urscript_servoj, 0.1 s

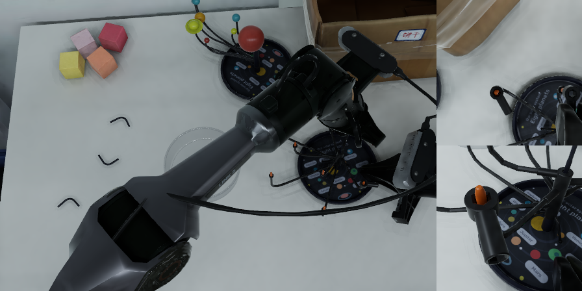R joints -6 130 -48 -83 -58 13, 355 -159 16, 31 79 -52, 93 -36 0, 0. L joints -45 141 -131 2 62 -2, 407 -119 109, 26 -25 -93, -71 -70 -1, 5. Camera 20 -23 884, 40 11 -91, 2 -99 -11
servoj([-0.1102, 2.2671, -0.8372, -1.4565, -1.0050, 0.2340]) # right
rq_move(255) # right
servoj([-0.7865, 2.4634, -2.2938, 0.0366, 1.0787, -0.0296]) # left
rq_move(241) # left

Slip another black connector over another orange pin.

servoj([-0.1108, 2.2717, -0.8348, -1.4647, -0.9853, 0.2410]) # right
servoj([-0.7871, 2.4621, -2.2864, 0.0405, 1.0702, -0.0350]) # left
rq_move(255) # left
